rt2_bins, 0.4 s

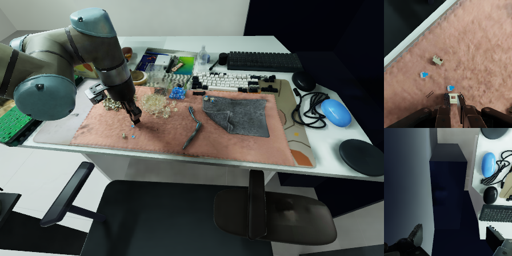R 374 -649 419, 48 1 -88, -1 100 0, 88. L 340 243 33, 0 0 -100, 71 71 0, 13. Camera -45 6 482, 62 7 -78, 7 -100 -3

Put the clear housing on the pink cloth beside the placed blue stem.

0 128 128 128 128 128 128 0 127 127 133 128 128 124 255
